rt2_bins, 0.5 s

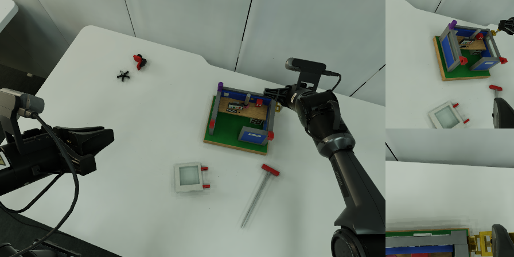R 589 -147 141, 63 4 -78, 7 -100 1, 12. L 262 188 359, 72 -42 -56, -14 -87 46, 17. Camera 164 -1 733, 38 13 -92, 31 -95 0

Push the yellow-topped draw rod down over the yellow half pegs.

0 127 131 126 129 127 129 255 128 128 128 128 128 128 212
